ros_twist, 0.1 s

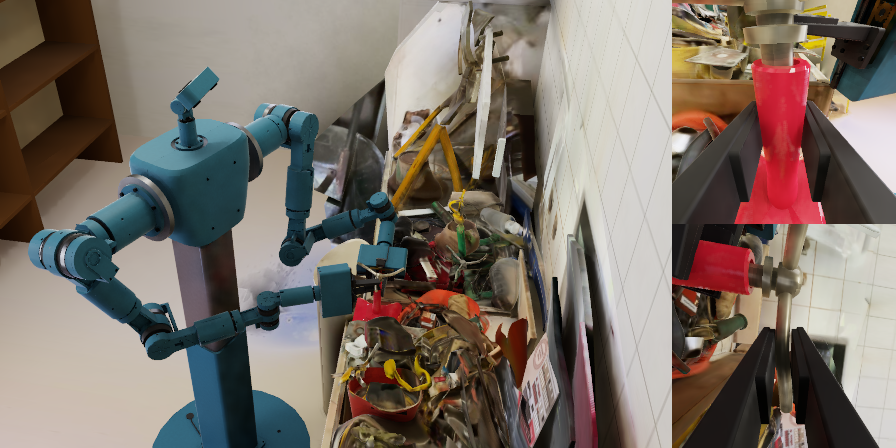R 438 197 177, 71 71 2, -12 9 99, 10. L 424 239 121, 40 -90 -18, -91 -41 0, 22. Base. Head 21 48. Camera 1148 -1064 1366, -46 69 -56, 83 55 0

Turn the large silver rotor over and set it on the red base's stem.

right_twist: {linear: {x: 0.002, y: -0.004, z: -0.046}, angular: {x: 0.00, y: 0.00, z: 0.00}}
right_gripper: {position: 0.000}
left_twist: {linear: {x: -0.003, y: 0.001, z: 0.002}, angular: {x: 0.00, y: 0.04, z: 0.00}}
left_gripper: {position: 0.015}
cmd_vel: {linear: {x: 0.000, y: 0.000}, angular: {z: 0.00}}
head: {pan: 0.00, tilt: 0.00}
